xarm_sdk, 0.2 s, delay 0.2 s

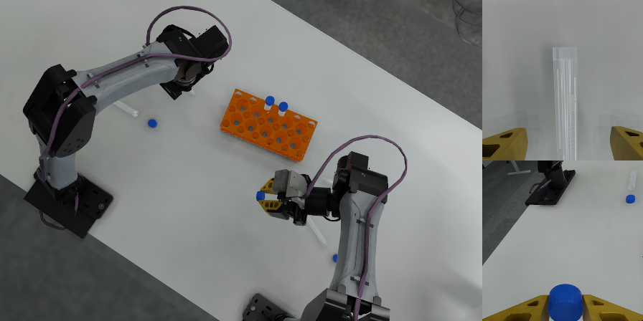R 236 -94 166, -44 82 -38, 90 37 -24, 20. L 374 231 36, 3 24 -97, 97 -23 -2, 52. Camera 211 -50 971, 8 5 -100, 55 -84 0
right.set_servo_cartesian([236.4, -94.2, 165.8, -146.9, -63.4, 82.0])
right.set_gripper_position(180)
left.set_servo_cartesian([374.0, 231.3, 35.6, -178.6, -14.1, 76.1])
left.set_gripper_position(468)

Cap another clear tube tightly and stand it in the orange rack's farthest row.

right.set_servo_cartesian([236.4, -94.2, 165.8, -147.1, -63.4, 82.2])
right.set_gripper_position(76)
left.set_servo_cartesian([373.3, 234.2, 17.1, -178.8, -14.6, 75.8])
left.set_gripper_position(472)
